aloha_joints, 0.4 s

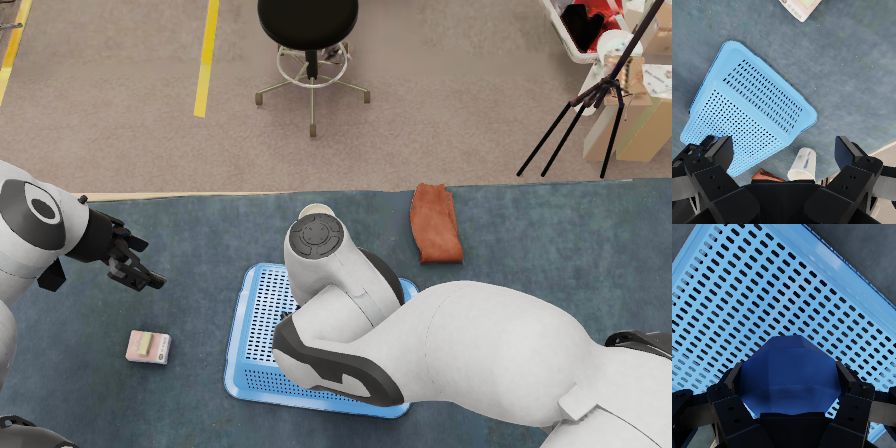R joints 31 4 10 -143 0 146 144, 355 61 134, -1 0 -100, -52 85 1, 69. L joints -16 -11 40 -139 -23 117 -135, 412 334 237, 0 -50 -86, 81 51 -30, 85. Camera 42 30 1137, 44 1 -90, 0 -100 -1
[-0.282, -0.188, 0.700, -2.434, -0.407, 2.039, -2.348, 1.00, 0.541, 0.064, 0.171, -2.487, -0.003, 2.546, 2.522, 0.81]

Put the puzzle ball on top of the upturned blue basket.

[-0.282, -0.188, 0.700, -2.434, -0.407, 2.039, -2.348, 1.00, 0.541, 0.065, 0.170, -2.487, -0.014, 2.548, 2.531, 1.00]
